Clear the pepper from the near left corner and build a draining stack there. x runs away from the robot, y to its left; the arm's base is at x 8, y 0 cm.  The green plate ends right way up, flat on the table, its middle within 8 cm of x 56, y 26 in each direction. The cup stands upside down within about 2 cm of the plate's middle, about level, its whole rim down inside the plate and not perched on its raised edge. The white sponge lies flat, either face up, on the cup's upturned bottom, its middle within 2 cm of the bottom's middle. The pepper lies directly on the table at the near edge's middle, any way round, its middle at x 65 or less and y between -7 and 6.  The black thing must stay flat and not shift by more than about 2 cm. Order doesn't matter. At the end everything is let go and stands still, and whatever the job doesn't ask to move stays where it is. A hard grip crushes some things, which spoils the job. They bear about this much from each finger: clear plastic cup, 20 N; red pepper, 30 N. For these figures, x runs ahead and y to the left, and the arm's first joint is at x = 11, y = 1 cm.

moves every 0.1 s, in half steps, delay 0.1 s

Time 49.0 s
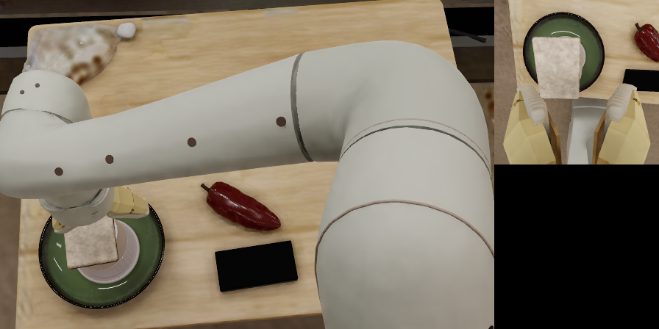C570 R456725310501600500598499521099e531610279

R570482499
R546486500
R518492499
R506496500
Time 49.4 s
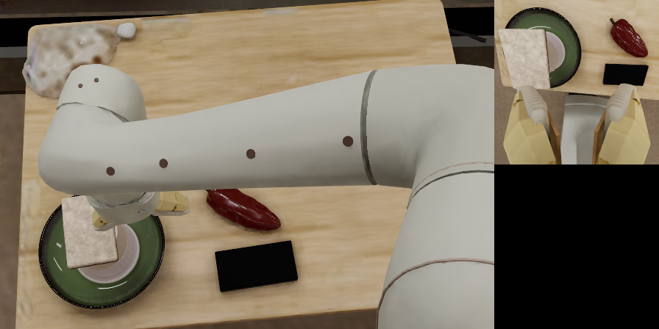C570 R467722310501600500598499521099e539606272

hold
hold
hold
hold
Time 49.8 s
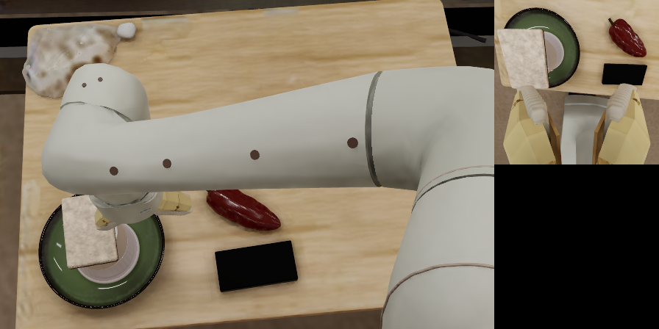C570 R467722310501600500598499521099e539606272

hold
hold
hold
hold
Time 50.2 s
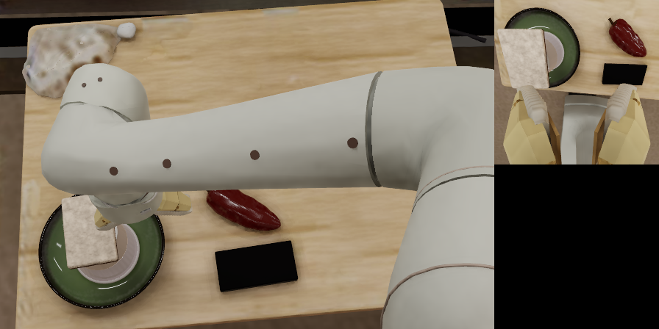C570 R467722310501600500598499521099e539606272

hold
hold
hold
hold
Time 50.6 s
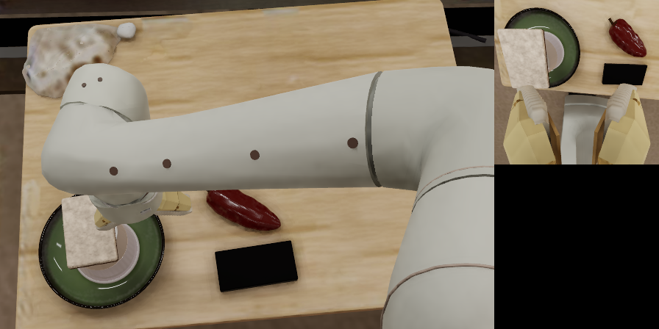C570 R467722310501600500598499521099e539606272

done
